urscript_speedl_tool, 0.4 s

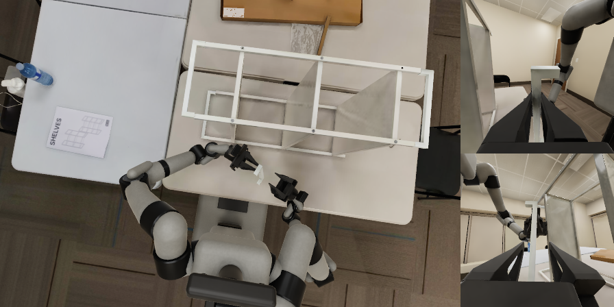R 173 1094 -12, -66 -59 46, 54 6 84, 46. L 100 1008 31, 83 -22 -51, -53 -7 -84, 14. Camera 1309, 0 100 9, 100 0 0

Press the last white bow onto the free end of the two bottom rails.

speedl(in_tool([0.001, 0.001, 0.000, 0.00, 0.00, 0.00]), a=5) # right
rq_move(124) # right
speedl(in_tool([0.001, 0.001, -0.001, 0.00, 0.00, 0.00]), a=5) # left
rq_move(255) # left
